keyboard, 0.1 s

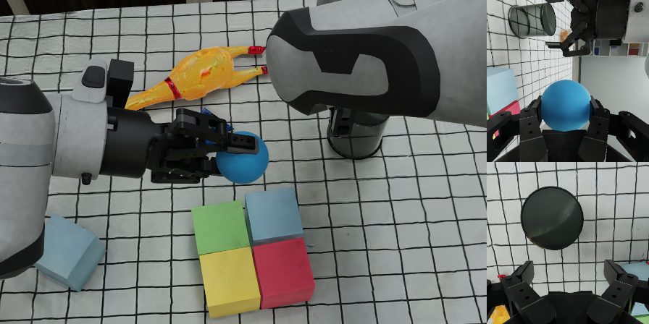R 125 711 457, 0 100 1, 2 1 -100, 85. L -9 618 325, 94 34 5, 34 -94 2, 49. Camera 839, 0 89 46, 100 0 0

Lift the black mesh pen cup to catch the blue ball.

R> d3 w3 L> x40
